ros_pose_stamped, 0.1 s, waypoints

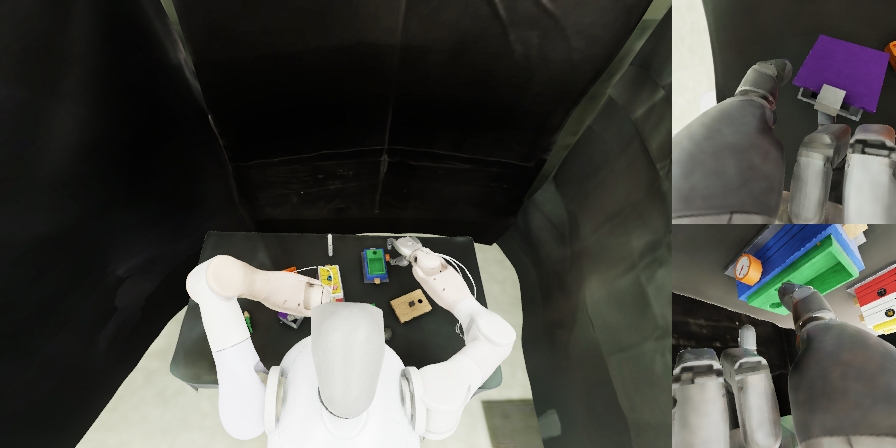R 577 -208 95, 23 28 -93, -97 -5 -25, 41, tips -49 -72 201, -45 -121 200, -22 -78 97, -3 -80 91, 16 -85 80. L 319 167 132, 8 77 -64, 49 -58 -65, 44, tips -48 71 197, -46 125 198, -25 78 97, -3 80 93, 15 86 83. Camera -113 10 1352, 56 0 -83, 0 -100 -1
right_pose: {position: {x: 0.5770, y: -0.2081, z: 0.0948}, orientation: {x: -0.724, y: 0.665, z: 0.012, w: 0.184}}
right_gripper: {position: 0.0406}
right_thumb: {thumb_x: -0.0493, thumb_y: -0.0719, thumb_z: 0.2005}
right_index: {index_x: -0.0453, index_y: -0.1209, index_z: 0.1995}
right_middle: {middle_x: -0.0218, middle_y: -0.0783, middle_z: 0.0974}
right_ring: {ring_x: -0.0026, ring_y: -0.0798, ring_z: 0.0908}
right_little: {little_x: 0.0157, little_y: -0.0855, little_z: 0.0803}
left_pose: {position: {x: 0.3190, y: 0.1665, z: 0.1316}, orientation: {x: -0.879, y: -0.213, z: -0.141, w: 0.403}}
left_gripper: {position: 0.0439}
left_thumb: {thumb_x: -0.0476, thumb_y: 0.0710, thumb_z: 0.1973}
left_index: {index_x: -0.0458, index_y: 0.1250, index_z: 0.1979}
left_middle: {middle_x: -0.0247, middle_y: 0.0784, middle_z: 0.0973}
left_ring: {ring_x: -0.0029, ring_y: 0.0801, ring_z: 0.0934}
left_little: {little_x: 0.0150, little_y: 0.0855, little_z: 0.0830}

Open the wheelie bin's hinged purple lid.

right_pose: {position: {x: 0.5769, y: -0.2076, z: 0.0952}, orientation: {x: -0.721, y: 0.669, z: 0.009, w: 0.181}}
right_gripper: {position: 0.0431}
right_thumb: {thumb_x: -0.0492, thumb_y: -0.0721, thumb_z: 0.2005}
right_index: {index_x: -0.0452, index_y: -0.1206, index_z: 0.1995}
left_pose: {position: {x: 0.3229, y: 0.1742, z: 0.1467}, orientation: {x: -0.879, y: -0.214, z: -0.139, w: 0.402}}
left_gripper: {position: 0.0457}
left_thumb: {thumb_x: -0.0475, thumb_y: 0.0712, thumb_z: 0.1973}
